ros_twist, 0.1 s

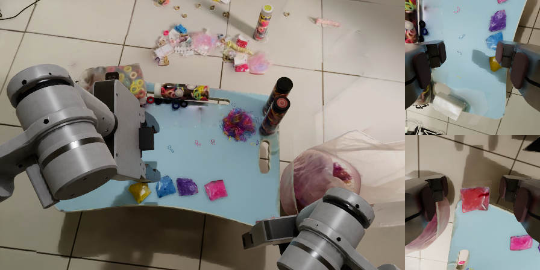R 341 -256 -2, -1 0 -100, -6 100 0, 101. L 538 33 126, 18 -18 -97, -98 1 -18, 101. Base. Camera 276 -35 884, 37 -6 -93, -4 -100 5

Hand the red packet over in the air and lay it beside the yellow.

right_twist: {linear: {x: 0.000, y: 0.000, z: 0.000}, angular: {x: 0.00, y: 0.00, z: 0.00}}
right_gripper: {position: 0.101}
left_twist: {linear: {x: 0.000, y: 0.000, z: 0.000}, angular: {x: 0.00, y: 0.00, z: 0.00}}
left_gripper: {position: 0.101}
cmd_vel: {linear: {x: 0.000, y: 0.000}, angular: {z: 0.00}}
